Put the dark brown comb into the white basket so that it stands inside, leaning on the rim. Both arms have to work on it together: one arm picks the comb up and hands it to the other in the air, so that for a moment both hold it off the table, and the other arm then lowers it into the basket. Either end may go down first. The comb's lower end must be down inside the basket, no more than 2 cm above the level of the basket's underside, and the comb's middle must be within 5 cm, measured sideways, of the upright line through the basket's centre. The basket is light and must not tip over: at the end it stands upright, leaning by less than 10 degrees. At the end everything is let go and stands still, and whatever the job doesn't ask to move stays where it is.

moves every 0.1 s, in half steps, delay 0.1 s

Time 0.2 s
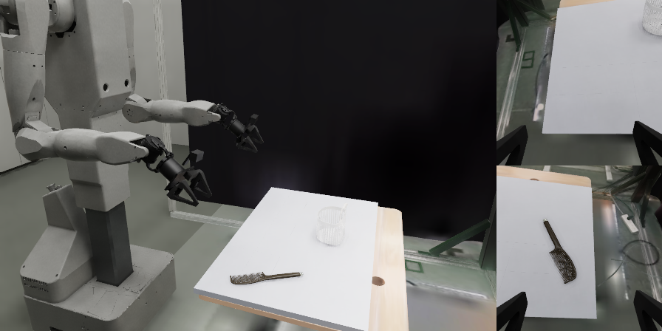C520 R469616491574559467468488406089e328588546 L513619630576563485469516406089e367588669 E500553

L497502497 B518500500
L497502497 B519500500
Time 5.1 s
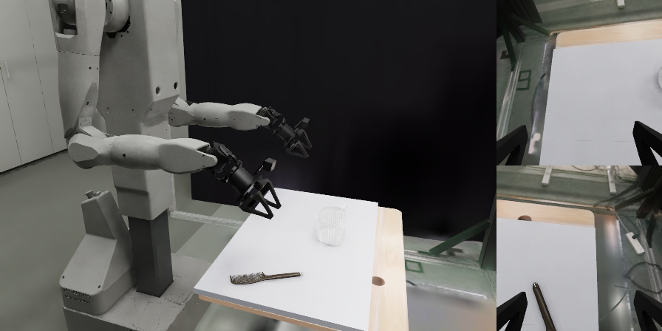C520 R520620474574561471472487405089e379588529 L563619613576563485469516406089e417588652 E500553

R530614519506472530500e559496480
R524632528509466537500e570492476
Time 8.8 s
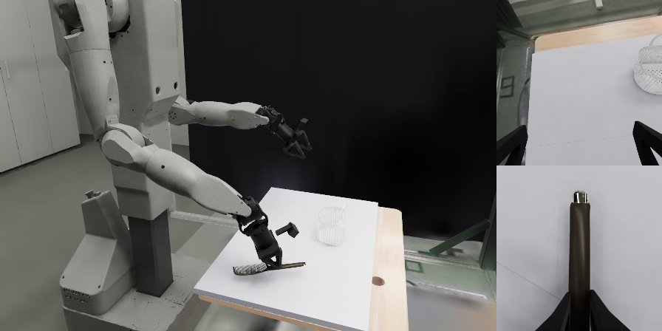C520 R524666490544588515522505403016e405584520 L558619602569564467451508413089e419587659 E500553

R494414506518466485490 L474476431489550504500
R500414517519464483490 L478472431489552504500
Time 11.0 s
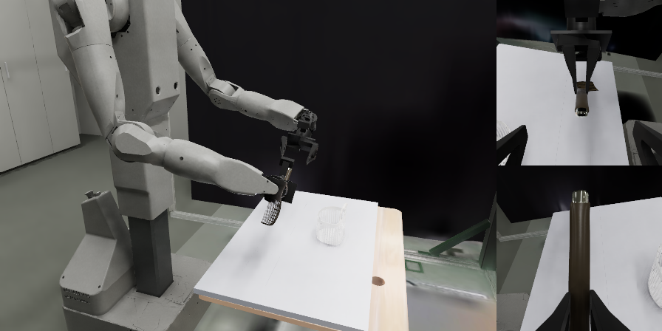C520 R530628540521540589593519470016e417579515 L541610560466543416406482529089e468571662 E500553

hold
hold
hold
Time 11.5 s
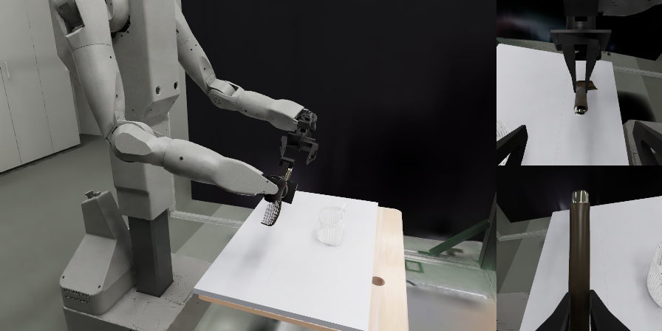C520 R530629539521540589593519470016e417579515 L541609560466543416406482529089e468571662 E500553

hold
L493510486498500501460
L486520473500502500460
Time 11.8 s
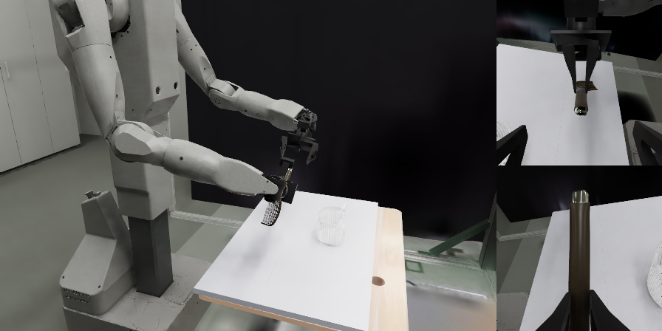C520 R530629539521540589593519470016e417579515 L541610559466543416406482529075e468571661 E500553

L477532459500502500471
L472536450499502498491
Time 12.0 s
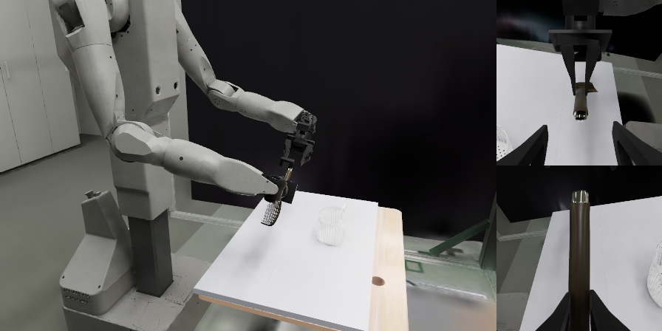C520 R530629539521540589593519470016e417579515 L538613555465543417406482530044e468572659 E500553

L477534457
L480532467
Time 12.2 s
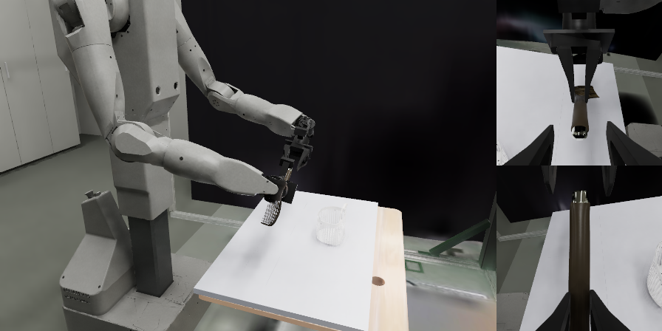C520 R530629539521540589593519470016e417579515 L536616550465543417406483530044e467573656 E500553

L488524479
L493520486
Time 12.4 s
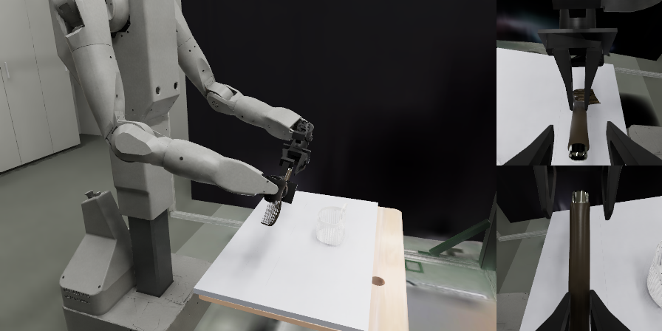C520 R530629539521540589593519470016e417579515 L535618548465543417406483530044e466574654 E500553

L498512494500498500460
L500506500500498500460
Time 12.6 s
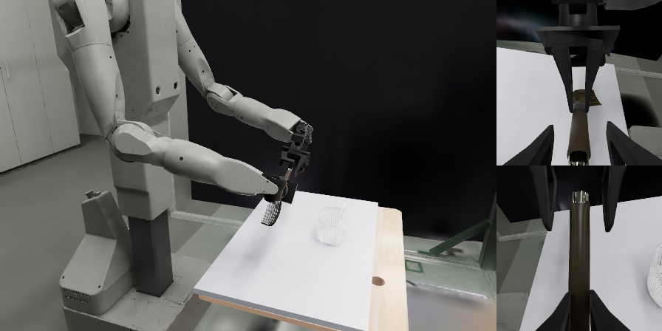C520 R530629539521540589593519470016e417579515 L534619547465543417406482530030e466574653 E500553

L499504503500500500471
L499502503500500500485
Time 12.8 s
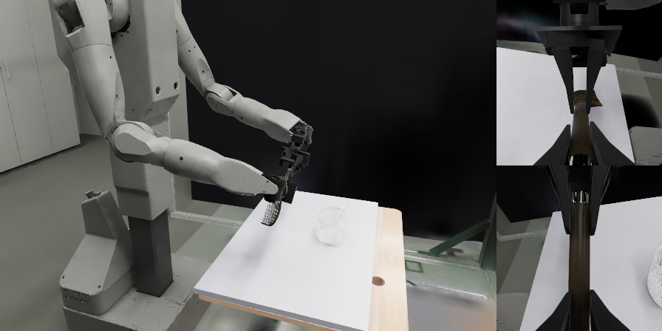C520 R530629539521540589593519470016e417579515 L534619547465543416406483530016e466574653 E500553

L501502502500500500486
L501502504500500500486
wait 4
R501500497500500500530
R499500498500500500530
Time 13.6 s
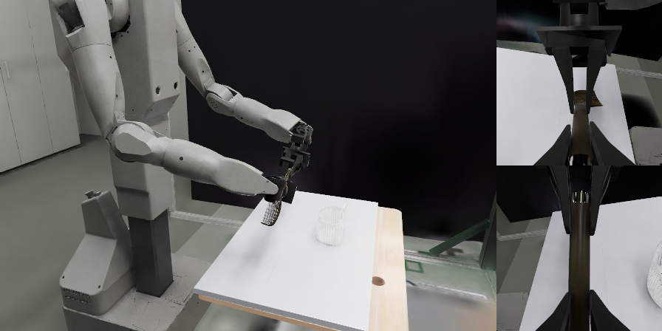C520 R530629539521540589593519470020e417579515 L534619547465543416406483530016e466574653 E500553

R499498498499500498525
R499500498498500501506
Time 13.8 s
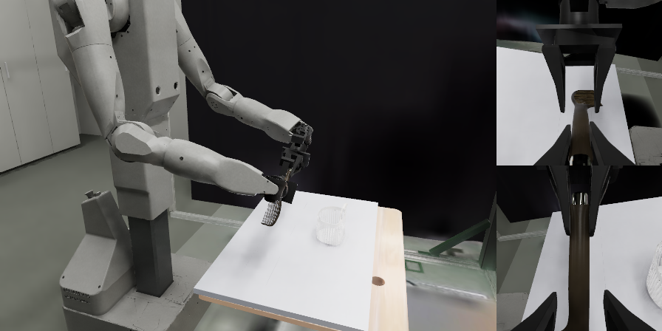C520 R530628539521540589593519470044e417579515 L535619547465543416406483530016e466574653 E500553

R494496483
R491488467e489496468
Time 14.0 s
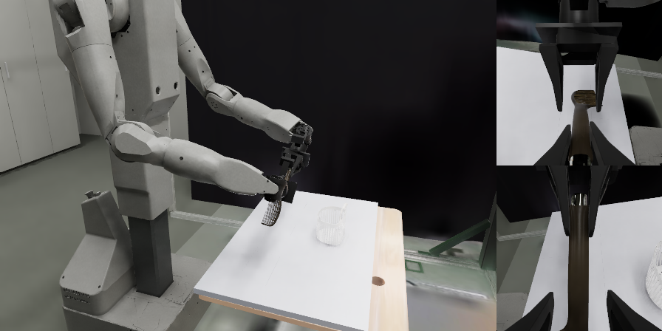C520 R530628539521540589593519469044e416579514 L535619547465543416406483530016e466574653 E500553

R480480441500504500500e470498451
R474476412498510501500
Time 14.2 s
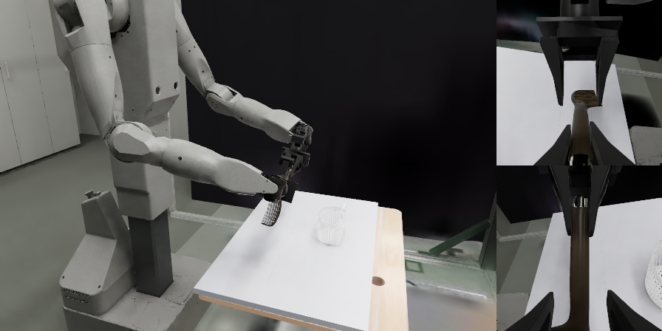C520 R529626535521540589593519470044e415578510 L535619547465543416406483530016e466574653 E500553

R465472392498528501500 L501496502502492499490
R456476390498540501500 L504492505504482499490
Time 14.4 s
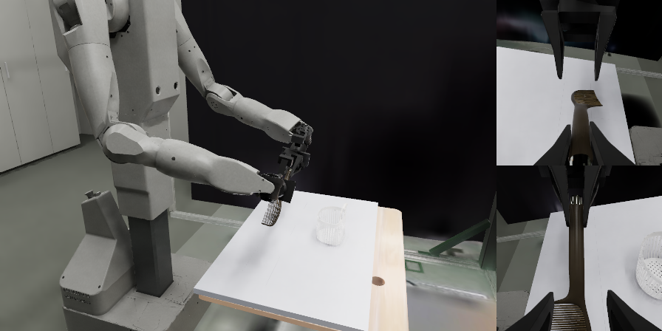C520 R529620524530540587591517461044e409579506 L535619547467543416406483528016e465574654 E500553

R443494414499536503500 L504490511508470497490
R441506433499528504500 L505490521509462497490
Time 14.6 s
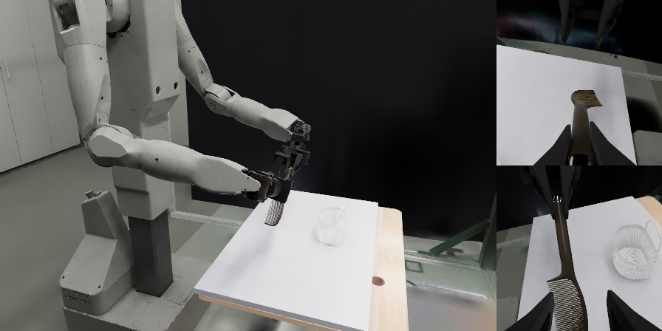C520 R524618512542540581584517448044e400580503 L536617546476545414403483518016e462576656 E500553

R459504455501520502500 L507490525511456494490
R474498475502514499500 L504492524511452494490
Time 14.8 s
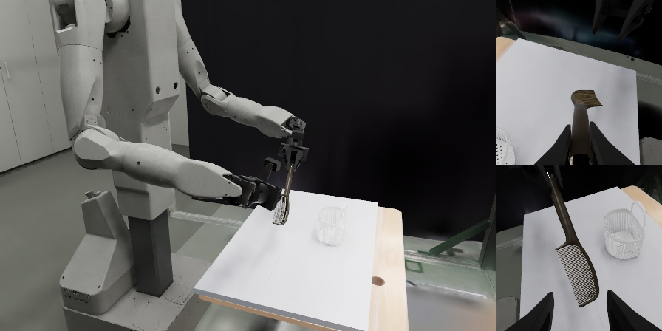C520 R519620507548541578579518441044e393582503 L538616549491548413401485502016e456578660 E500553

R490498489500506500500 L504492518511452496490
R495498498 L505492513509452497490
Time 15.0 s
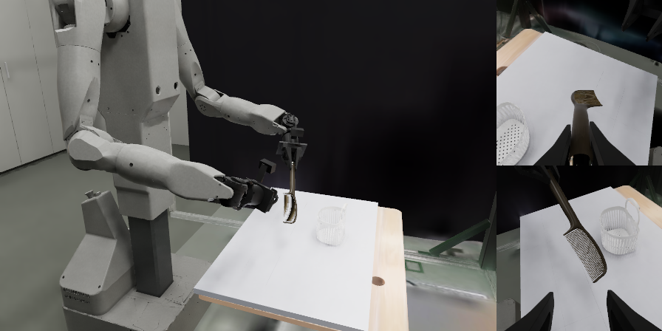C520 R518619506550540576578518440044e391582503 L540615553508553416402488483016e449580662 E500553

L508492506509450497490
L508488499507450496490
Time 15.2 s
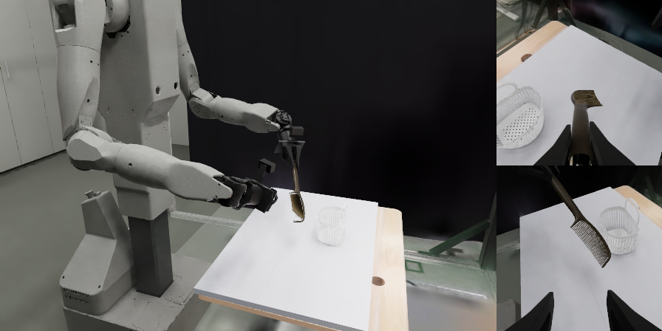C520 R518619506550540577578518440044e390582503 L543614555525556421407491465016e441583661 E500553

L510492499507452496490
L512496498508452497490
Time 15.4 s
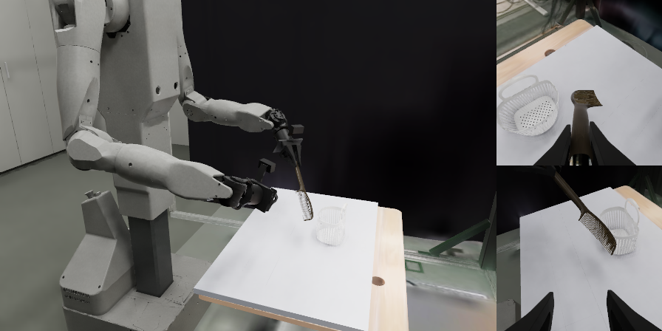C520 R518619506550540577578518440044e390582503 L545614555540558429414495448016e434585656 E500553

L514498497508458497490
L513496494506464498490
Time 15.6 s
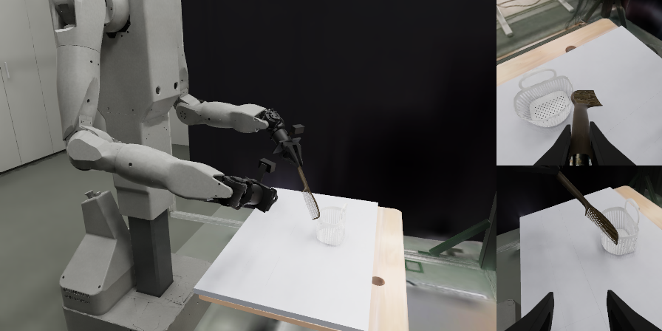C520 R518619506550540577578518440044e390582503 L548614556552559438424499435016e429587650 E500553

L507498491504474499490
L509496497501480497490
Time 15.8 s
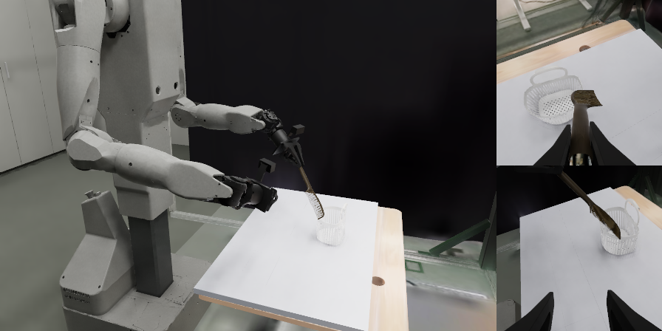C520 R518619506550540577578518440044e390582503 L549614556558560445431500428016e425588644 E500553

L503496497500492500490
hold
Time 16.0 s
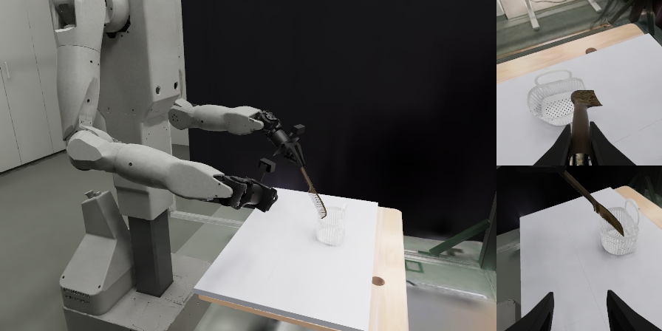C520 R518619506550540577578518440044e390582503 L548613554560560446433500426016e424588641 E500553

L504498505
L504498505
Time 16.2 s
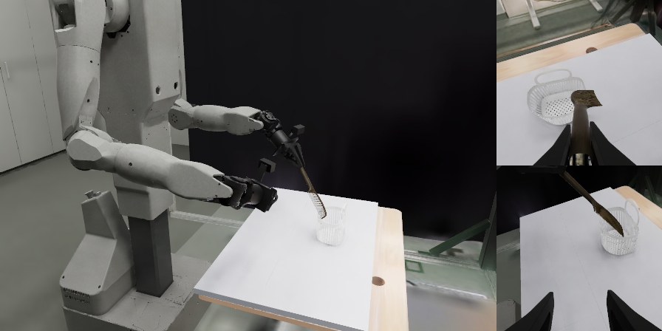C520 R518619506550540577578518440044e390582503 L549614555560560446433500425016e424588641 E500553

L503498503
hold
hold
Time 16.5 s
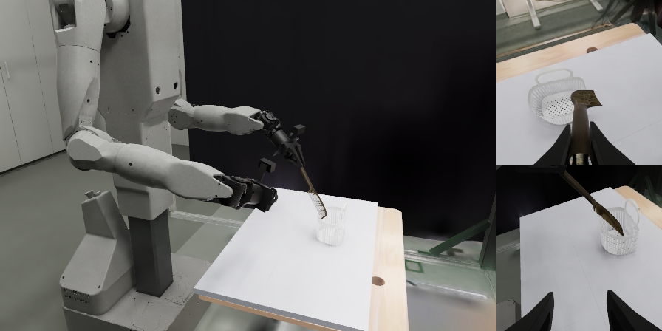C520 R518619506550540577578518440044e390582503 L549614555560560447433500425016e424588641 E500553

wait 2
L507498519499492498490
L513494538499486496490
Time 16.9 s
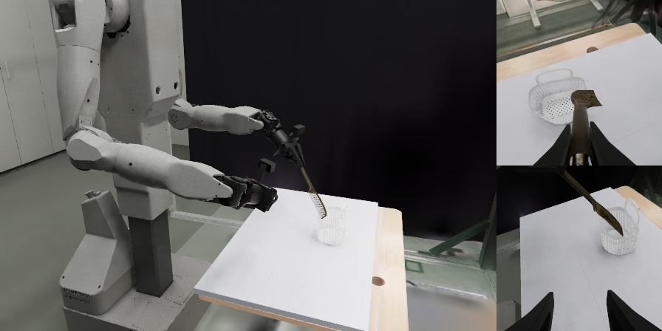C520 R518619506550540577578518440044e390582503 L549613556561560448434500425016e423588641 E500553

L514498546499476496490
L504508535497472497490
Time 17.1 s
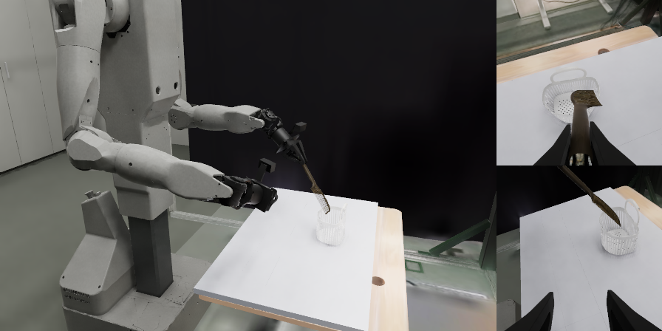C520 R518619506550540577578518440044e390582503 L553612564567559454442503419016e421588640 E500553

L494514506495478498490
L487518486493484498490
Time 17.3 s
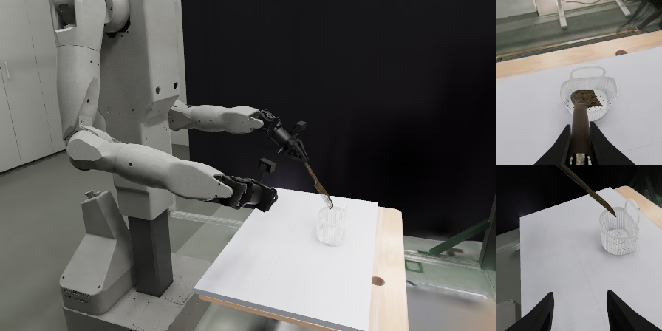C520 R518619506550540577578518440044e390582503 L553613566571557459449502414016e417588637 E500553

L497532486497492499490
L506550485e511500501
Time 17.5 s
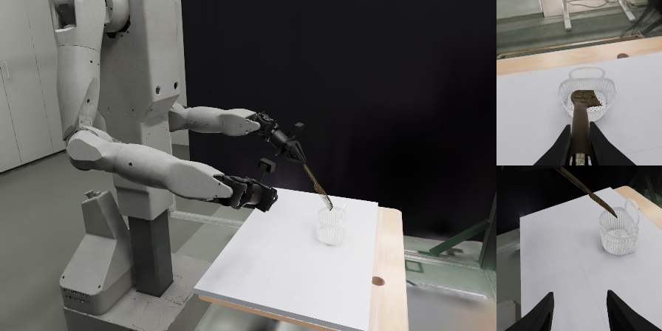C520 R518619506550540577578518440044e390582503 L552615564573556461452501412016e415588634 E500553

L516570486500500500490e528500507
L528580490
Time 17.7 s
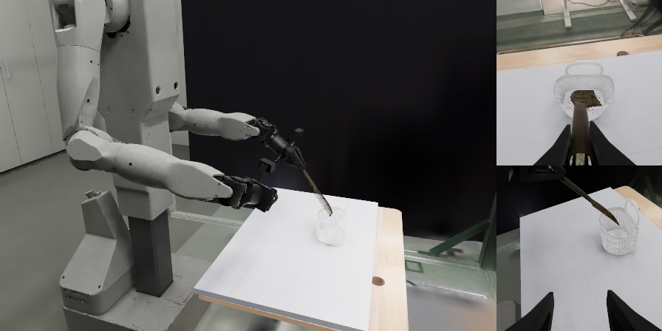C520 R518619506550540577578518440044e390582503 L552622562573556460452501412016e417588634 E500553

L530578488499500498490
L526570483
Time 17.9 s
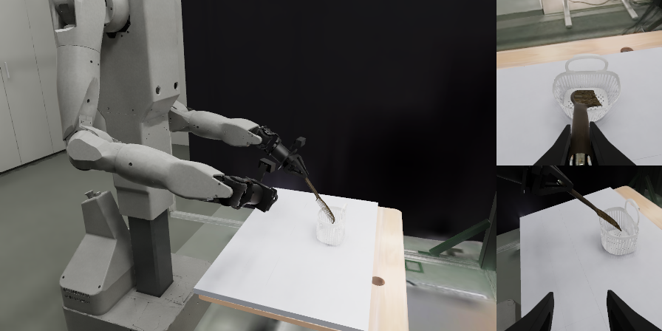C520 R518619506550540577578518440044e390582503 L556630562573556461452502412016e420588634 E500553

L520552485
L518538483
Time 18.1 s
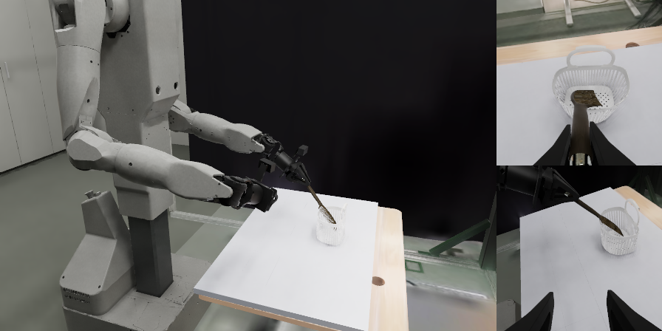C520 R518619506550540577578518440044e390582503 L558637562574556462452503412016e423588633 E500553

L510524486e522498503
L506516487e520498508
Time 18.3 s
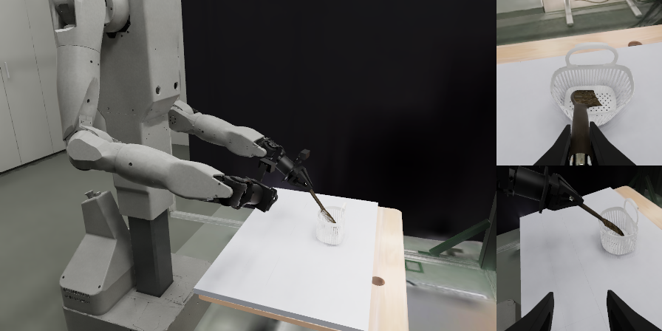C520 R518619506550540577578518440044e390582503 L559638560574555461453501412016e425588632 E500553

L500510494
L506504504
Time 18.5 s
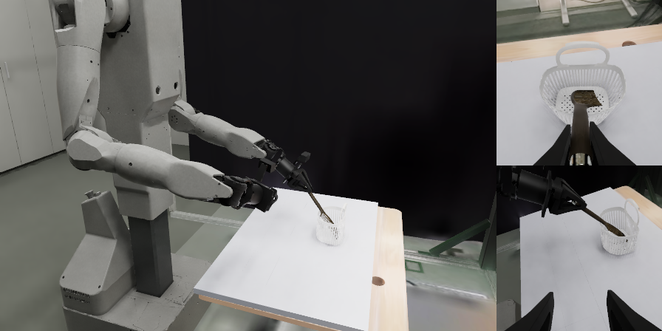C520 R518619506550540577578518440044e390582503 L558640559573556460451501413016e426588632 E500553

L503502503
hold
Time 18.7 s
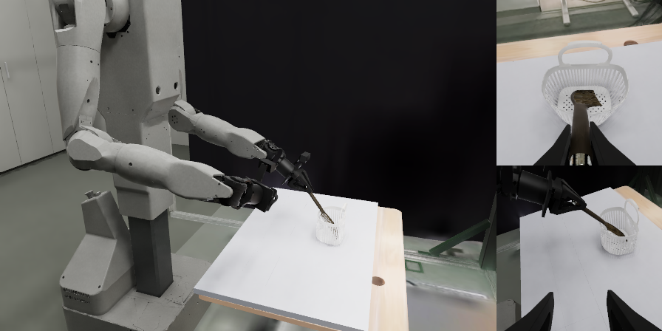C520 R518619506550540577578518440044e390582503 L559640559573556460452501413016e426588633 E500553

hold
hold
L500500500499500498531
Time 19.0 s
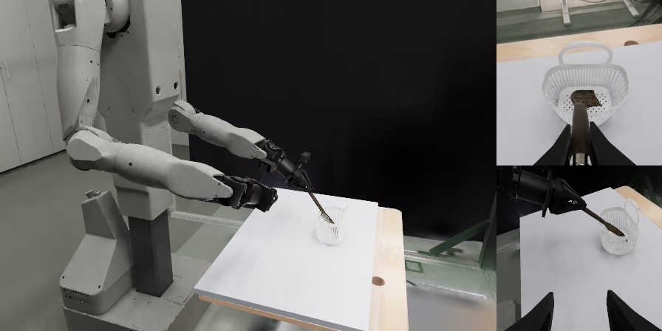C520 R518619506550540577578518440044e390582503 L559640559573555460452501412016e426588633 E500553

L500500500499500498531
L500500500500500500526
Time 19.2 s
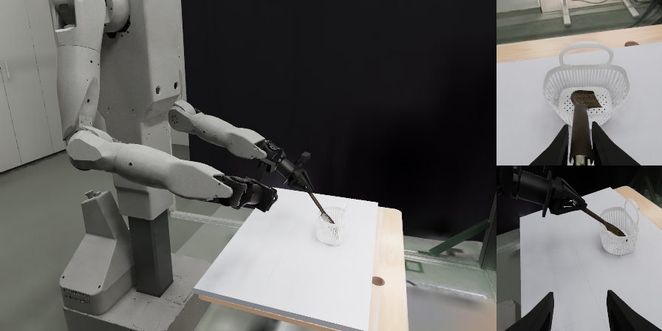C520 R518619506550540577578518440044e390582503 L559639559574555460452501412039e426588633 E500553

L498502501500500500506
L487486506
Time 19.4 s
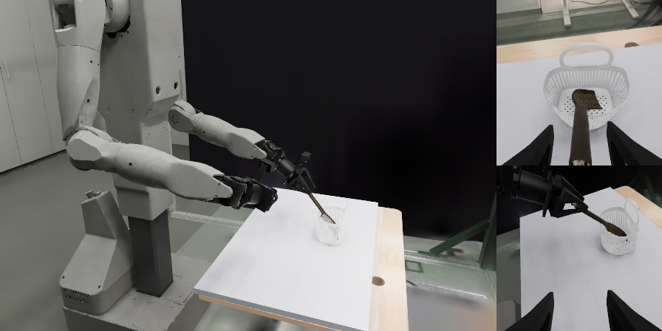C520 R518619506550540577578518440044e390582503 L559639559574555460452501412045e426588633 E500553

L477472512
L455446524
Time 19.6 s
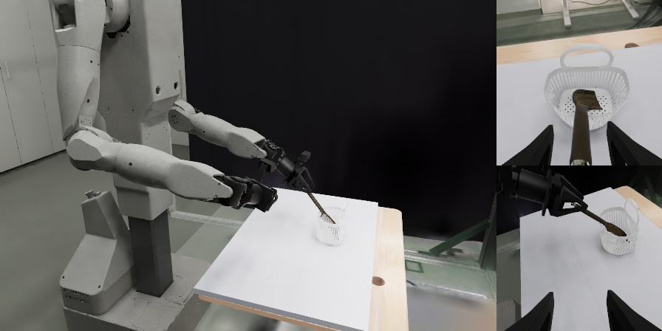C520 R518619506550540577578518440044e390582503 L558636560574554460452502412045e424588634 E500553

L440438534e442506554
L435438537e437504556
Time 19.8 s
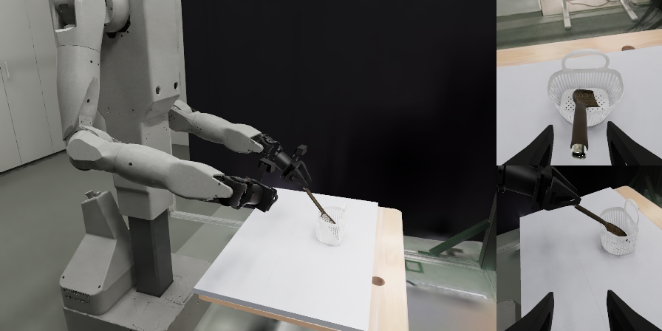C520 R518619506550540577578518440044e390582503 L553629563574554460452501412045e419588638 E500553

L437446539
L450462528
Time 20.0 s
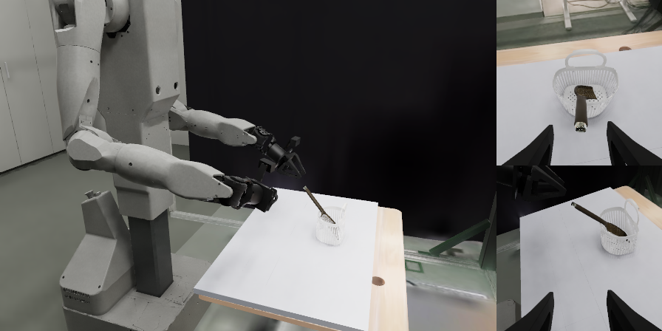C520 R518619506550540577578518440044e390582503 L548624566574554460452502412045e414589643 E500553

L460474520
L478490510
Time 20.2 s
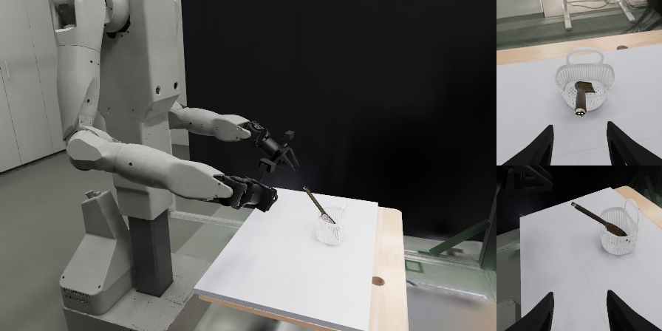C520 R518619506550540577578518440044e390582503 L543622568574555460452501413045e410588645 E500553

L493494504
hold
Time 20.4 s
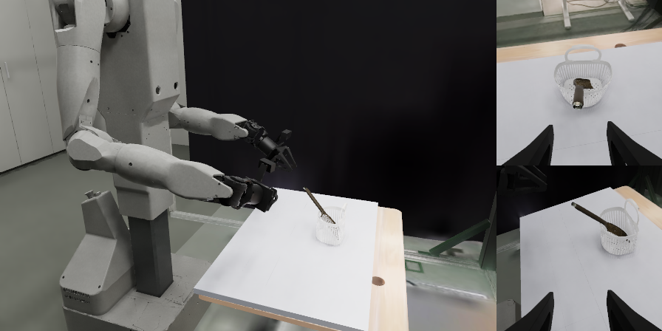C520 R518619506550540577578518440044e390582503 L542621568574555460452501413045e409588646 E500553

hold
hold
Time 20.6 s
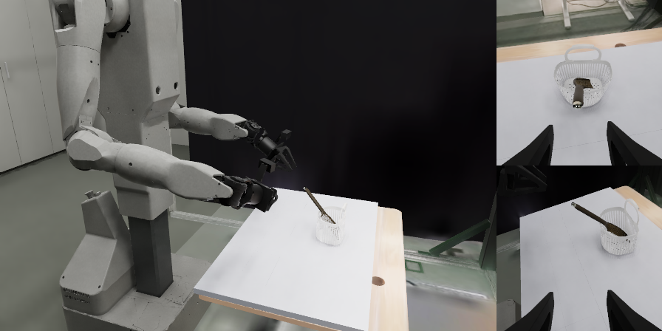C520 R518619506550540577578518440044e390582503 L542621568574555460452501413045e409588646 E500553

hold
hold
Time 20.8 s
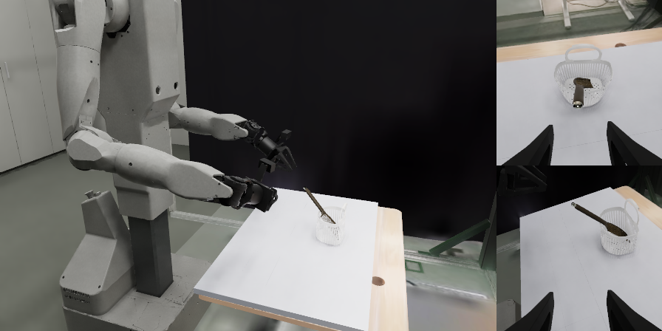C520 R518619506550540577578518440044e390582503 L542621568574555460452501412045e409588646 E500553

hold
hold
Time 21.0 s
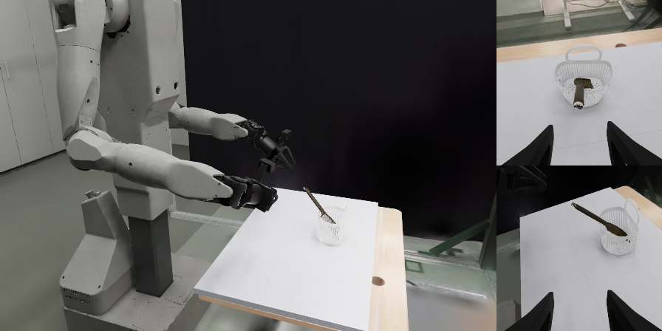C520 R518619506550540577578518440044e390582503 L542621568574555460452501412045e409588646 E500553

hold
hold
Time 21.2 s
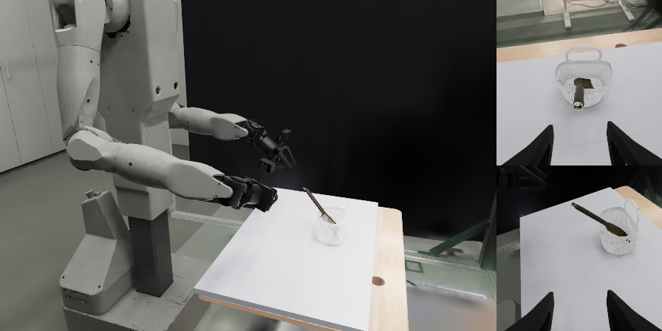C520 R518619506550540577578518440044e390582503 L542621568574555460452501412045e409588646 E500553

hold
hold
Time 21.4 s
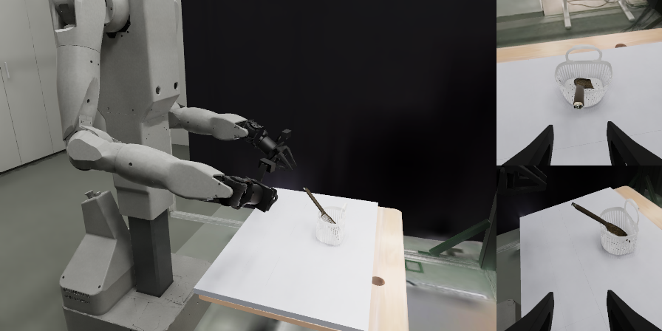C520 R518619506550540577578518440044e390582503 L542621568574555460452501412045e409588646 E500553

hold
hold
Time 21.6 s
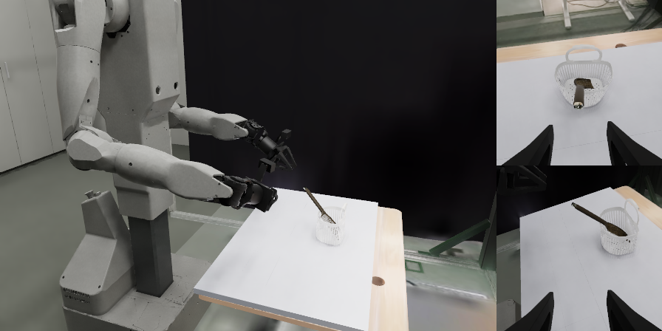C520 R518619506550540577578518440044e390582503 L542621568574555460452501412045e409588646 E500553

done
